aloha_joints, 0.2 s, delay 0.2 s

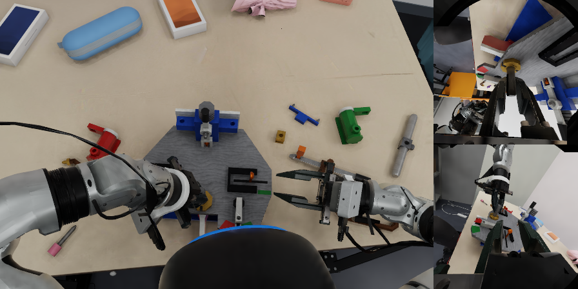R joints -58 -82 104 8 50 -75 19, 235 -106 151, 29 96 -2, 85 -25 46, 26. L joints -110 60 -100 -24 79 -41 1, 248 26 109, 18 -46 -87, 94 35 0, 15. Camera 37 23 696, 46 -5 -89, -11 -99 0
[-1.924, 1.053, -1.754, -0.413, 1.379, -0.722, 0.023, 0.18, -1.019, -1.428, 1.814, 0.133, 0.867, -1.314, 0.330, 0.33]

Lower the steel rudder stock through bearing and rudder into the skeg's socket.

[-1.921, 1.053, -1.750, -0.413, 1.381, -0.724, 0.023, 0.41, -1.019, -1.428, 1.814, 0.134, 0.868, -1.314, 0.331, 0.33]
